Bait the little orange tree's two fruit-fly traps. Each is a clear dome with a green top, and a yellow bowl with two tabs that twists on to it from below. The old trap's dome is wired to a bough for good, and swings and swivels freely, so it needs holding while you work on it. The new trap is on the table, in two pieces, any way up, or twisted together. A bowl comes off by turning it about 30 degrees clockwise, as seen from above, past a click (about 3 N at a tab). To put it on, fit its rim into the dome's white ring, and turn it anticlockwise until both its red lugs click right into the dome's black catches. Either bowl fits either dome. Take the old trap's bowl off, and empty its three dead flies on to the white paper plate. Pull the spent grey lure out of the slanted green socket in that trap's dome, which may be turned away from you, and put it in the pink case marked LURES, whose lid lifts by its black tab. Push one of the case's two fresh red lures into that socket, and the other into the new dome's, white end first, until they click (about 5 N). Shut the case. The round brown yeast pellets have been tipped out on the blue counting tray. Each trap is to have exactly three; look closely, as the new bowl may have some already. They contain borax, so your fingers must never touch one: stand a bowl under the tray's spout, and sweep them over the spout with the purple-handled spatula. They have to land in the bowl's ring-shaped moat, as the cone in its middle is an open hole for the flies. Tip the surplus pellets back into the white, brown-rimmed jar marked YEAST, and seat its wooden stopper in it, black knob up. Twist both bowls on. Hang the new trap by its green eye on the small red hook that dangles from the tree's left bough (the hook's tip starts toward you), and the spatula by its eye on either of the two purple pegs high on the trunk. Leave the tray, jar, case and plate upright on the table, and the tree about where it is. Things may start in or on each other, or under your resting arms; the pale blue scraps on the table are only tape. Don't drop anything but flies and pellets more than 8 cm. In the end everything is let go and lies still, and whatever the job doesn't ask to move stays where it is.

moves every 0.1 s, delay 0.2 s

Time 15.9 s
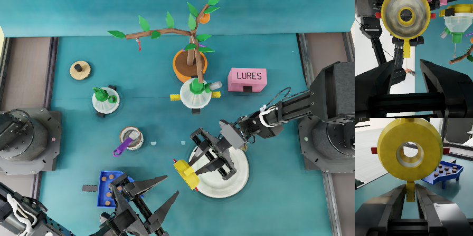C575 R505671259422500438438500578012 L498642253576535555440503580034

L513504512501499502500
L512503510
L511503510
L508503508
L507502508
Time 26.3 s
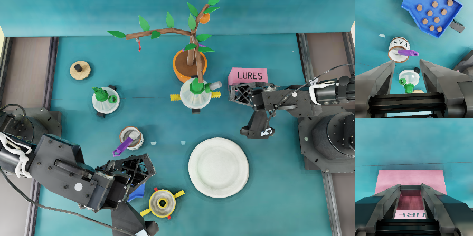C575 R555688326502590543400501503027 L467645258501599515414509450034

L488495507508474483500
L488495507508474484500
L489494507509474484500
L489495508509473484500
L488495508509474483500
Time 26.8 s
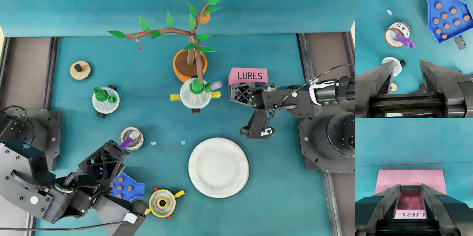C575 R555688326502590543400501503027 L461643262513594531449533420034

L488495508509474484500
L488494508509474484500
L489494508510473484500
L489496508510473484500
L489498508510474485500
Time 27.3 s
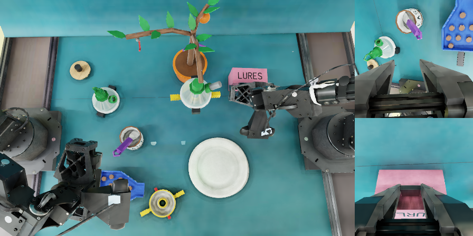C575 R555688326502590543400501504027 L455641265516586548498549413034

L491504507509475483500
L494510507508476482500
L498520505505478480500
L501527505504480478500
L506537504502483475500
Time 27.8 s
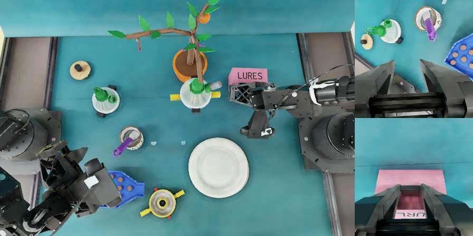C575 R555688326502590543400501504027 L450643269514577562547550428034

L509543503501485473500
L510548503500487473500
L510549503500488473500
L509544502500490476500
L508538501501492479500
